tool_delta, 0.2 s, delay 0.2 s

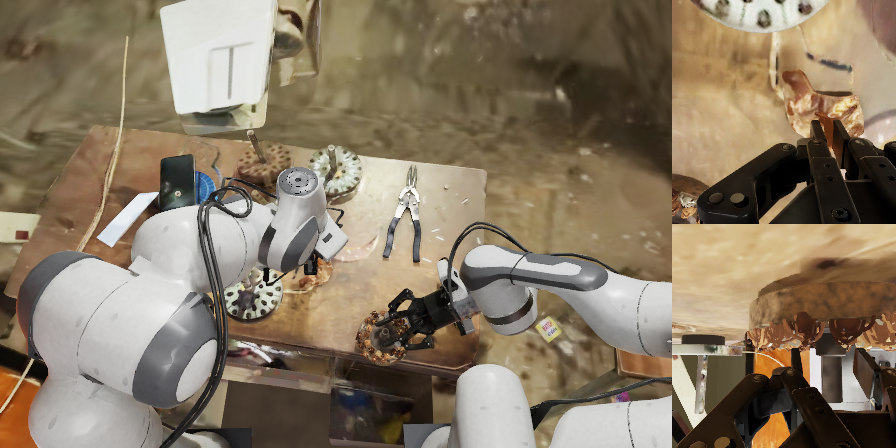R 86 1120 295, -85 44 -28, 31 0 -95, 44. L -74 1091 456, 1 100 -2, -3 2 100, 12. Camera 1170, -2 89 45, 100 2 0

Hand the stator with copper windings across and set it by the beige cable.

R500501501500501500500 L485500513499501507488
